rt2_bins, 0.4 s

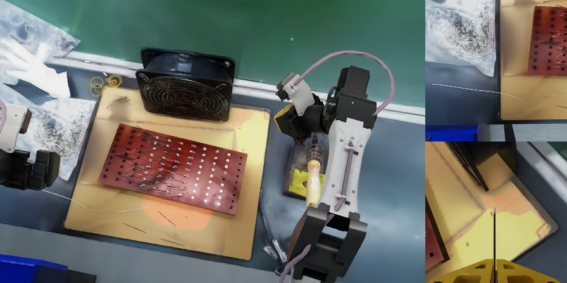R 499 -178 137, 21 67 -72, 83 -51 -23, 0. L 276 276 307, 44 0 -90, -1 -100 -1, 94. Camera 95 -97 1102, 32 6 -95, 17 -99 0

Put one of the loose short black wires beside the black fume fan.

0 137 148 99 129 132 131 255 128 128 128 128 128 128 0
